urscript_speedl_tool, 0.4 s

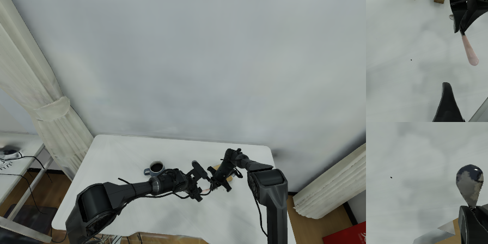R 151 910 384, -34 91 -26, 60 -1 -80, 8. L 53 798 338, 36 90 26, 58 0 -82, 45. Camera 1036, 0 74 67, 100 0 0

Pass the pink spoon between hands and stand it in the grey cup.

speedl(in_tool([-0.010, 0.003, 0.002, 0.01, -0.02, 0.05]), a=5) # right
rq_move(255) # right
speedl(in_tool([0.008, 0.022, 0.006, -0.03, 0.02, 0.05]), a=5) # left
rq_move(141) # left
